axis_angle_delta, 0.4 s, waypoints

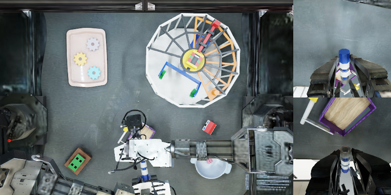R -109 11 100, -30 -5 -95, 18 -98 0, 21. L -192 -3 101, -1 1 -100, -16 99 1, 21. Camera 113 0 897, -3 -1 -100, 0 -100 1

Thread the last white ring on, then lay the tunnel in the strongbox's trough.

right position: -1.5 -0.4 0.0; rotation: -0.36 0.03 0.93 1.4; gripper: 1.1
left position: 0.4 -0.1 0.0; rotation: 0.15 -0.68 0.72 0.6; gripper: 0.0
